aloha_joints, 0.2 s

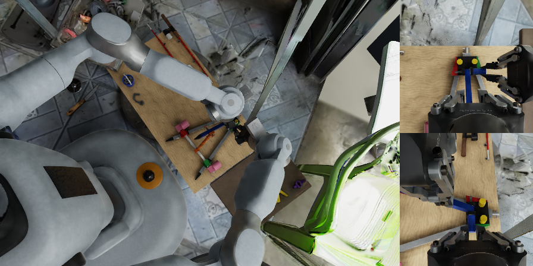R joints -9 70 -55 45 20 -6 -53, 557 -35 210, -1 51 -86, 100 2 0, 13. L joints -4 -77 66 -67 -149 28 -68, 522 -3 273, 7 0 -100, 1 -100 0, 24. Camera 279 -181 1424, 13 17 -98, 81 -58 0
[-0.076, -1.344, 1.153, -1.175, -2.607, 0.495, -1.180, 0.24, -0.151, 1.215, -0.959, 0.791, 0.348, -0.106, -0.924, 0.13]

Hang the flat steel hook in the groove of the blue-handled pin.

[-0.099, -1.245, 1.171, -1.307, -2.528, 0.496, -1.156, 0.39, -0.152, 1.211, -0.959, 0.789, 0.348, -0.105, -0.926, 0.00]
